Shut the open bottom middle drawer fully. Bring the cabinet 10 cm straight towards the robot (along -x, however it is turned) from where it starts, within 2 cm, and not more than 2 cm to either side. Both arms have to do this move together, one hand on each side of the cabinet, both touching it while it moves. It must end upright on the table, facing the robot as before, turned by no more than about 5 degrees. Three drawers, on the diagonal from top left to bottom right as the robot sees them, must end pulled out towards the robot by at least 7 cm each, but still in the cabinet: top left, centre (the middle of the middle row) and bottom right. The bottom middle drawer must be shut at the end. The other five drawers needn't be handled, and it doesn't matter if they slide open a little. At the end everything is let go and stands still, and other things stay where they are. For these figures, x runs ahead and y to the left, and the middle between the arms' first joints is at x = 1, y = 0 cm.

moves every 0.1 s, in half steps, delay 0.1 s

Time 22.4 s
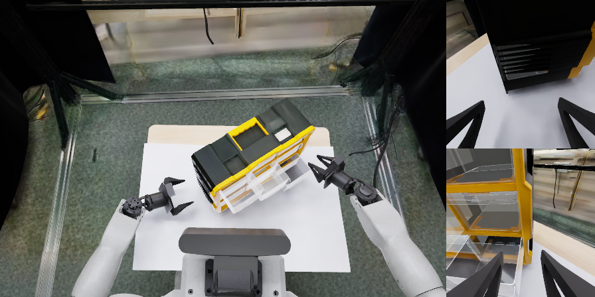C566 R578781364436527572576507565045e641745222 L463803341586536536537505407089e386770218

R506496509506500495500 L500500507499502494500
R503498502 L498498506
L499498504
L499496504
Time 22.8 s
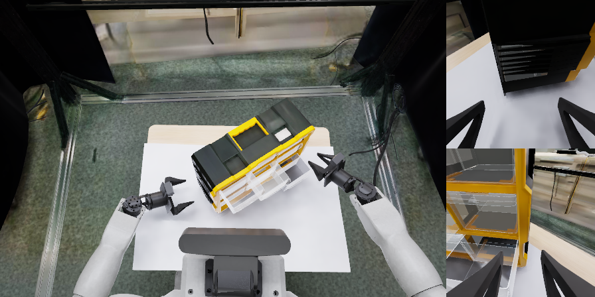C566 R579781366437527573576502565045e642745223 L463804341588533534536501407089e387771219

L499496504
hold
hold
hold
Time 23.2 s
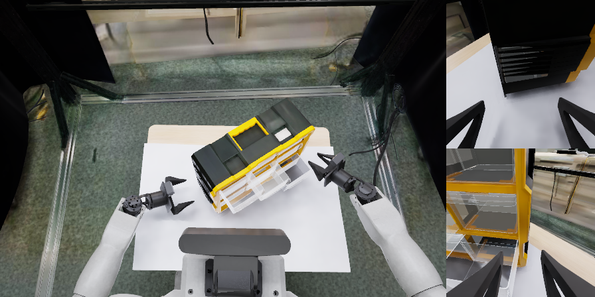C566 R579780366437527573576502565045e641745224 L463803342588532534536501407089e388772219

hold
R486506517 L520506509
R471512531 L539512517
R478502529 L531506514
R479496527504502501500 L528502512
R480504525 L526508511
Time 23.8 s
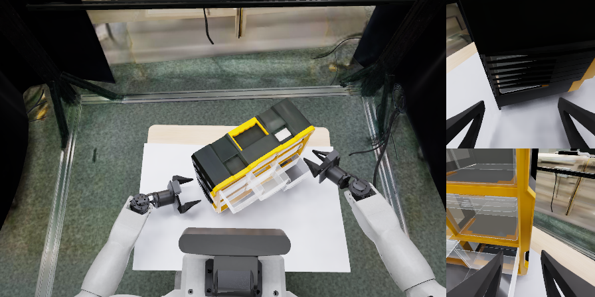C566 R575782370436526573575501566045e639748227 L470805343589531533534501406089e391774222

R483508518 L521506512
R486496520 L520500509
R486498517 L523504501
R489500519 L520506499
